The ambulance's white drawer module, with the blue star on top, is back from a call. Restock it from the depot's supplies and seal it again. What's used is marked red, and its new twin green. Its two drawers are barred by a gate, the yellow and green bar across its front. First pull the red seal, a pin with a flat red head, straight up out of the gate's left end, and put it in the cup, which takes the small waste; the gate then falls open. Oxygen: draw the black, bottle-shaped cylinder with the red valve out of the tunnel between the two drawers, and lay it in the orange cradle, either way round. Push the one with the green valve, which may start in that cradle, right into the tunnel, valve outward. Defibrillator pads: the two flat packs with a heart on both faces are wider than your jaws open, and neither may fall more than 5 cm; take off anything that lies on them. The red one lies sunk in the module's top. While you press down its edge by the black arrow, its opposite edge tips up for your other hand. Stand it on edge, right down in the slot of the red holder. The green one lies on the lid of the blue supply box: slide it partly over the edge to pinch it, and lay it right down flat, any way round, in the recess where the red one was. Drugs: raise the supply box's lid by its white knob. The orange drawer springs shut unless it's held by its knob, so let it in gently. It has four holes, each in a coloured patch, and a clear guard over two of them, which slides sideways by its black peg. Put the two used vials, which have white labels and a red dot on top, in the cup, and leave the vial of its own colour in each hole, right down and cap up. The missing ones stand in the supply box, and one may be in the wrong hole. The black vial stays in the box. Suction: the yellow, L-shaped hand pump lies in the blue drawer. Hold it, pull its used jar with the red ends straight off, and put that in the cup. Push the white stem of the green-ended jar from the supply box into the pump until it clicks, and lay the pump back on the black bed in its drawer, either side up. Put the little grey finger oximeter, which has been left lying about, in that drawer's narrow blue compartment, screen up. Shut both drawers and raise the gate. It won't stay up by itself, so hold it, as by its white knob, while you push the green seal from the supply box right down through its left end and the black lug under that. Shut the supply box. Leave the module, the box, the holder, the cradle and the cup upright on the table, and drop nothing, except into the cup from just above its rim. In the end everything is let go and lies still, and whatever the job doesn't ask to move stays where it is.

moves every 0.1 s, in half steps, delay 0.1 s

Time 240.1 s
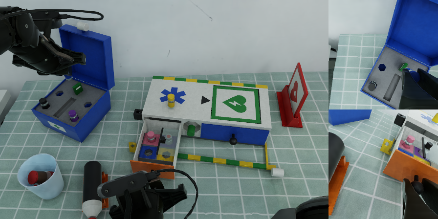C548 R488629319500547589594471515018 L440601373503584554600498497015

L568460469510504496490
L554464477508504497490
L554468473508504497490
L559474465508504497490
L568476457508504497490
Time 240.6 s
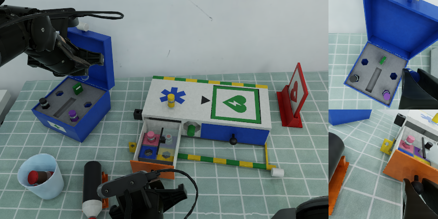C548 R488629319500547589594471515018 L451597367506583556600496494015

L552476470508504497490
L551484468505504497490
L555492460503506498490
L563498453503506498490
L549494465503506498490
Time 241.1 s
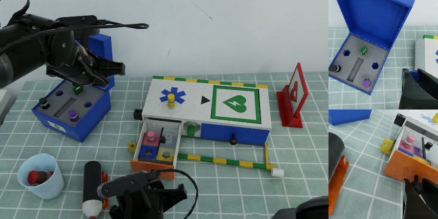C548 R488629319500547589594471515018 L463597359510582556599494491015

L546500464502504499490
L547506458501506497490
L553514450499506498490
L542508462
L540510458500504500490
